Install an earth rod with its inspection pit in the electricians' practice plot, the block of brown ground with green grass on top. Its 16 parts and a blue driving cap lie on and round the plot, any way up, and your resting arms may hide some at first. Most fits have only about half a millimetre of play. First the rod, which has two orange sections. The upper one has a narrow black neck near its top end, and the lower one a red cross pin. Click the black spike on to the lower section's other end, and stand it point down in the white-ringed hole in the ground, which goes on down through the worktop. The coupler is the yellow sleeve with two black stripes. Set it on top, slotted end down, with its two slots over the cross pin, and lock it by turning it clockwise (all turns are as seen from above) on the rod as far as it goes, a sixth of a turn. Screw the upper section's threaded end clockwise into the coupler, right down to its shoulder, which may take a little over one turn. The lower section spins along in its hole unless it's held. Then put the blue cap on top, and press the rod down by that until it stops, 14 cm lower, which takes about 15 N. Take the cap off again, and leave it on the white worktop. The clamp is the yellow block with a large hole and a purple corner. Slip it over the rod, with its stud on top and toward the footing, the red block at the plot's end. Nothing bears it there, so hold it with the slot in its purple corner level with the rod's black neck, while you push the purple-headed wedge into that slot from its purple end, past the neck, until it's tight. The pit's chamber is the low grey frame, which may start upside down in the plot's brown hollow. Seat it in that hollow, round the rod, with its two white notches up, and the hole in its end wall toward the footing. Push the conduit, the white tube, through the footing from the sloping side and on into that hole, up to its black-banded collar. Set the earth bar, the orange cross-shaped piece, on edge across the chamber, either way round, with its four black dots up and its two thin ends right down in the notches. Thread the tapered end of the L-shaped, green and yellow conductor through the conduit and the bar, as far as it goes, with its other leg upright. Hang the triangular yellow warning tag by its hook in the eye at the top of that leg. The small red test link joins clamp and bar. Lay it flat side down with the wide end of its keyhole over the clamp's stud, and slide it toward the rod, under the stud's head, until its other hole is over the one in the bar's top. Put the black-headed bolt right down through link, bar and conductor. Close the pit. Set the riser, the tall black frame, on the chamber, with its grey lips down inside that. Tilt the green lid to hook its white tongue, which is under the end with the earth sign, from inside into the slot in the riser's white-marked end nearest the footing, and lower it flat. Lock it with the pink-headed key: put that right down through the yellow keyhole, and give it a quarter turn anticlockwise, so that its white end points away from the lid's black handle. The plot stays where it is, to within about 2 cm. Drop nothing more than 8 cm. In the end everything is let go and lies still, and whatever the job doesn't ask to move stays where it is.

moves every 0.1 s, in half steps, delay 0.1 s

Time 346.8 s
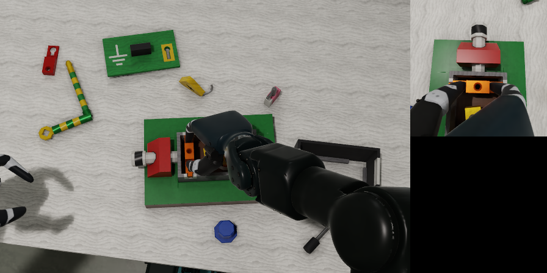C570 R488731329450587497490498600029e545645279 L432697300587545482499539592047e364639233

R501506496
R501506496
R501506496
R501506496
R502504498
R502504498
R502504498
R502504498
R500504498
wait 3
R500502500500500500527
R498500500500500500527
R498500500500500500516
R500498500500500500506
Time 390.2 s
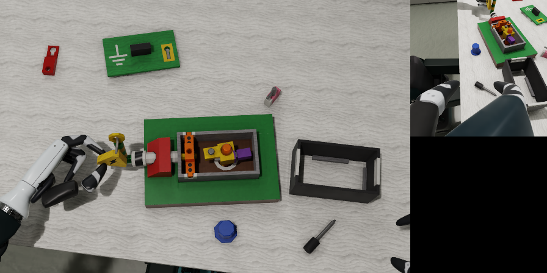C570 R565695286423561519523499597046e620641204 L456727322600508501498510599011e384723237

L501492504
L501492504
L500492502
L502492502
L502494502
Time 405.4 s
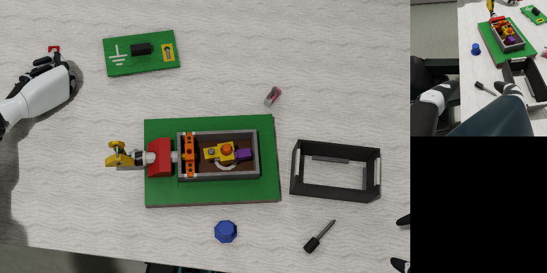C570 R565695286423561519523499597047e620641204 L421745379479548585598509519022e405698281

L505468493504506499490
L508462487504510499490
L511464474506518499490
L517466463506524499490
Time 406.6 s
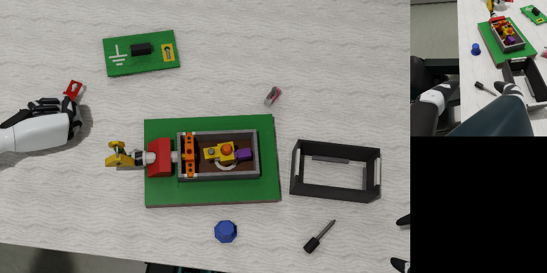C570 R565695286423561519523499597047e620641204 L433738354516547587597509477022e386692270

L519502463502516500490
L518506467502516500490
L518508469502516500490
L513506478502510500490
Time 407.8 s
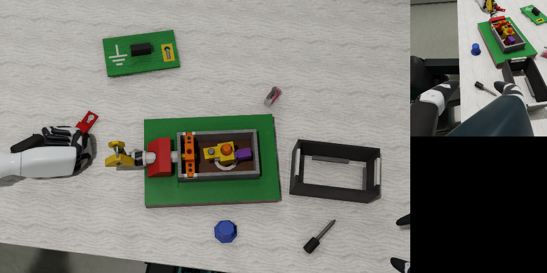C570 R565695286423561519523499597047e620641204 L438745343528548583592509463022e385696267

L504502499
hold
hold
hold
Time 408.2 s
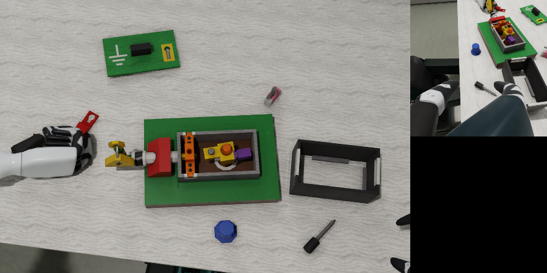C570 R565695286423561519523499597047e620641204 L438745344529547583593509463022e385698266

hold
L502500500500500500533
L500500500500500500533
L500500500500500500521
L502500498498500500506
L502502498
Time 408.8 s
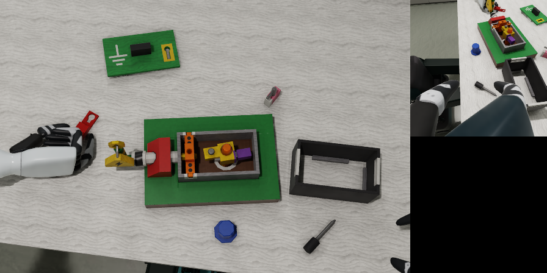C570 R565695286423561519523499597047e620641204 L438745344529547584593509463042e385698266

hold
hold
hold
L497494496
L497486490
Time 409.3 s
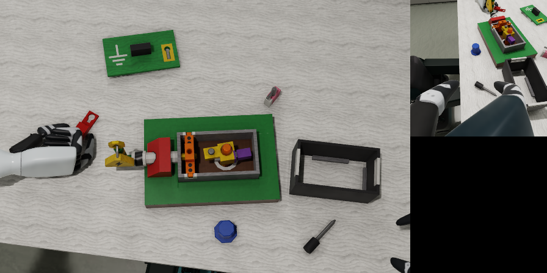C570 R565695286423561519523499597047e620641204 L438745344528547583593509463042e385697266

L494474485
L492462483502498498500
L488452489501490494500
L491450491497486490500
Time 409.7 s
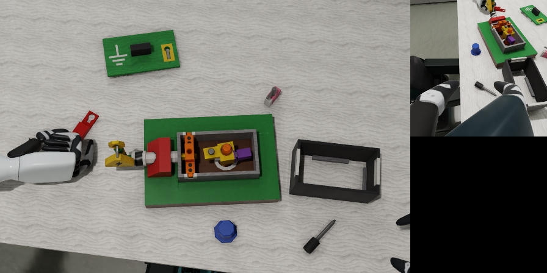C570 R565695286423561519523499597047e620641204 L438742340528549582592509463042e381695264

L494454497492480485500
L494460501489476479500
L496466503485476478500
L496470503483476478500
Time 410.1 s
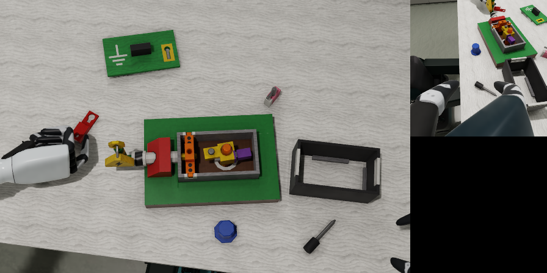C570 R565695286423561519523499597047e620641204 L438735339523553582597496476042e376692260

L497470504481474478500
L496470503481476476500
L496472503479476477500
L497474504479476479500
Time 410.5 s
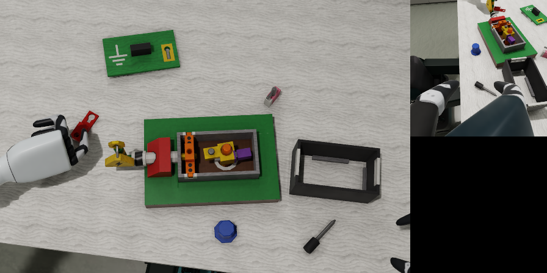C570 R565695286423561519523499597047e620641204 L437731339519562576597478494042e374691257

L499474504479478481500
L499474504477478479500
L497476504477478479500
L497476504477480481500
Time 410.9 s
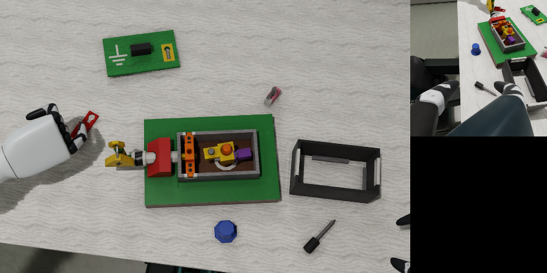C570 R565695286423561519523499597047e620641204 L437729340517572567593465514042e373691255

L497478504475480481500e492472503
L497476506475480479500e493466505
L495476509478480483500
L497474508478480483500
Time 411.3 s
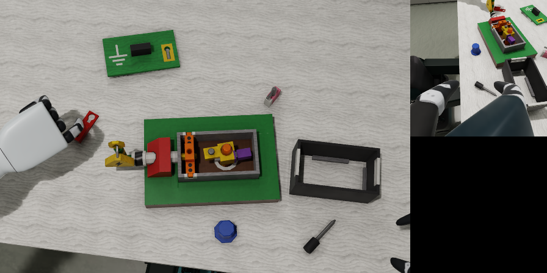C570 R565695286423561519523499597047e620641204 L436727340520582554584457534042e372688255

L499478504477480481500
L499476506477480481500
L497480506475480481500e497470506
L497482506475482481500e497468508
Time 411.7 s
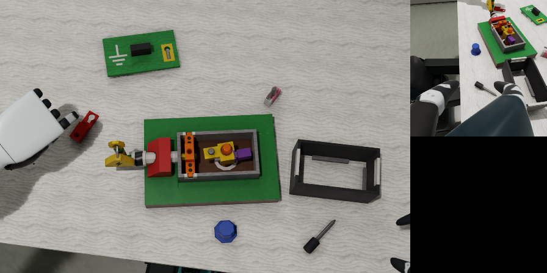C570 R565695286423561519523499597047e620641204 L436725340525588541571455554042e372686255

L495480509478480483500
L497480508477480481500
L499482506477480479500
L497482506477478479500
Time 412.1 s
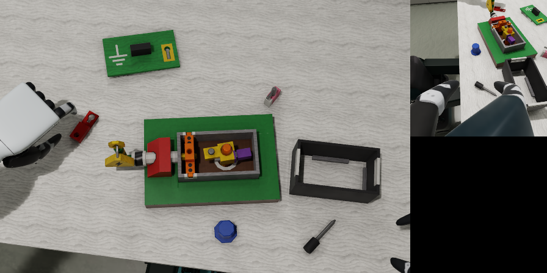C570 R565695286423561519523499597047e620641204 L436725340533590527557458570042e371683257

L497484506477478479500
L499486506477480479500e499488504
L499488506479478479500e501490504
L497488506479478481500
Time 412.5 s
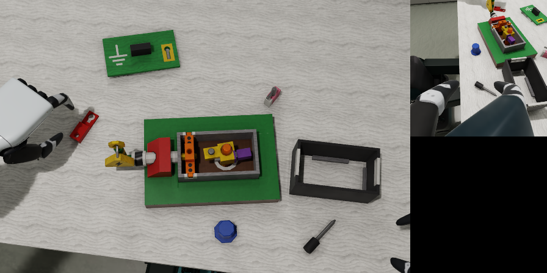C570 R565695286423561519523499597047e620641204 L436723340544588517540464584042e372683257

L496492503477478481500
L497492504477478481500
L499492504479476479500
L501494504479476479500
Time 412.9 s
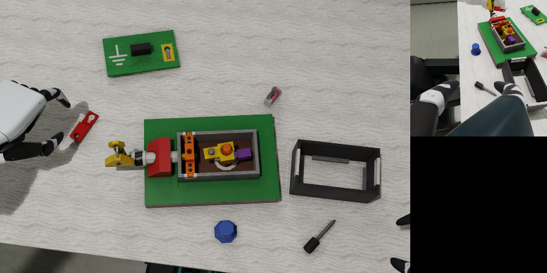C570 R565695286423561519523499597047e620641204 L435723341553584511521474594043e372683257

L500498500477476481500
L502500500477476481500
L502498500479474481500
L502500500479474481500
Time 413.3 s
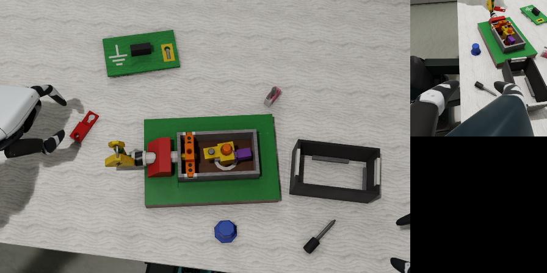C570 R565695286423561519523499597047e620641204 L435724341563577509501488599043e372684257

L504502499479472483500
L504502499479472483500
L508500499482472484500
L499496504483472492500e521370554
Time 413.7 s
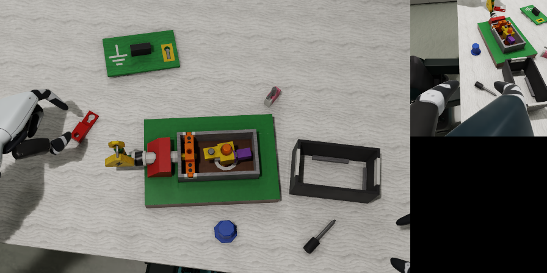C570 R565695286423561519523499597047e620641204 L437727340572569510481506598043e374681260

L491488511486468500500
L496482515488468502500
L504486512489470506500
L512490511489470508500
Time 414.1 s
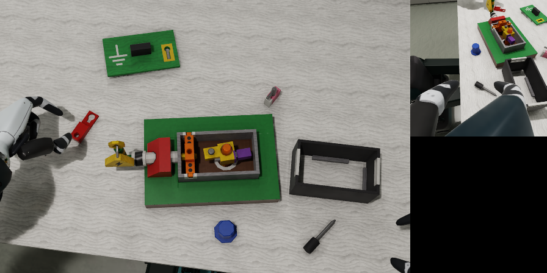C570 R565695286423561519523499597047e620641204 L434730340571568518458520589043e380662269

L513496508490472513500
L513498508492474519500
L515502506495478525500
L517508506496478527500
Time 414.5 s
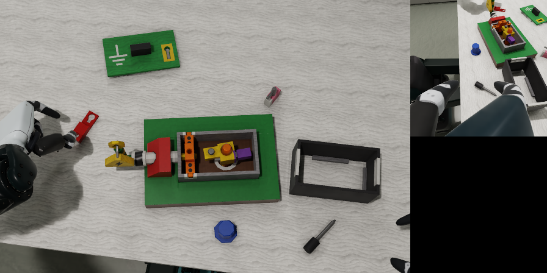C570 R565695286423561519523499597047e620641204 L434732340559576527437522574043e394651280

L517510506498484529500
L515510506502490530500
L511514505502496518500
L510518503
